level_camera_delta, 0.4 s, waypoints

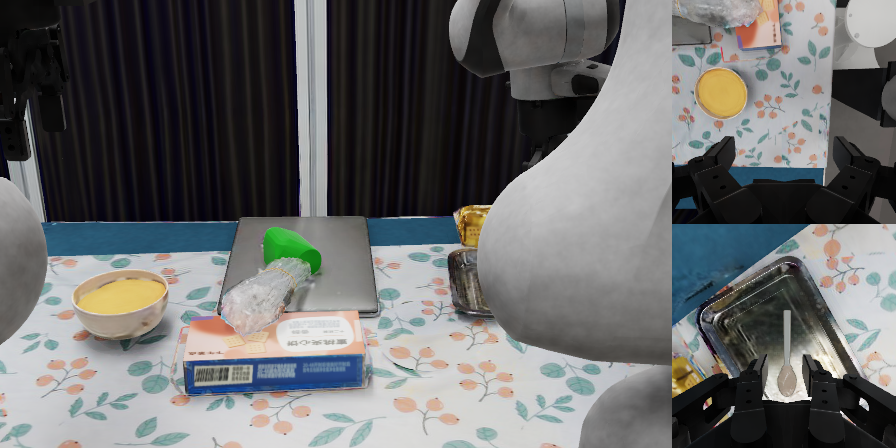R 289 404 935, 14 98 -10, -57 0 -82, 32. L -288 231 707, 0 100 -2, -3 -2 -100, 85. Camera 534, 0 41 91, 100 0 0

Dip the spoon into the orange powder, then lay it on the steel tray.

R499503499500500500499
